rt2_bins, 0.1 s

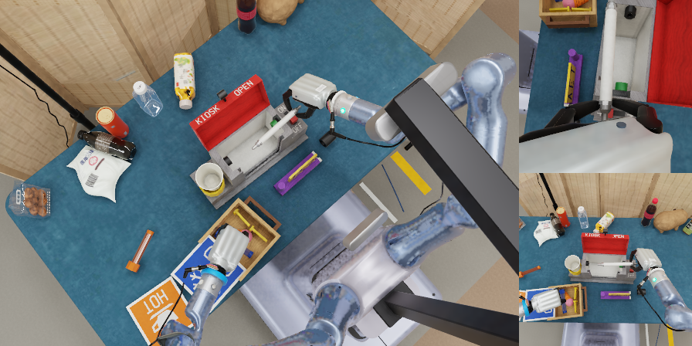R 440 -144 238, -4 42 -91, 100 9 0, 15, tips -2 82 128, 0 121 134, -11 89 83, -29 88 79, -49 93 78. L 287 206 106, 4 -13 -99, 29 -95 14, 23, tips 8 71 133, 10 118 140, 16 85 84, 33 86 78, 51 92 73. Camera 204 194 1292, 16 -15 -98, -66 -75 1

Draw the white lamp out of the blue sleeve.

0 128 128 128 128 128 128 255 128 128 128 128 128 128 128 128 128 128 128 128 128 128 128 134 130 132 128 127 138 181 128 128 128 128 128 128 128 128 128 128 128 128 128 128 128
